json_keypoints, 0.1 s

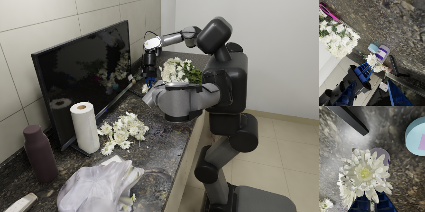R 457 -133 74, -11 41 -91, -54 -79 -29, 4. L 340 47 135, 28 -82 -50, 59 56 -59, 44. Camera -63 1102 720, 30 -81 -50, -94 -34 0
{"right": {"points": [470.0, -181.8, 182.4, 463.6, -123.1, 77.2, 450.4, -142.1, 70.2]}, "left": {"points": [306.9, 145.4, 194.9, 358.9, 64.7, 116.1, 321.2, 29.2, 153.5]}}

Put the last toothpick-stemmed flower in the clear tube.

{"right": {"points": [471.2, -186.4, 192.9, 465.5, -127.1, 87.9, 451.7, -147.1, 80.5]}, "left": {"points": [306.9, 145.3, 195.0, 359.2, 64.9, 115.8, 320.8, 28.8, 153.8]}}
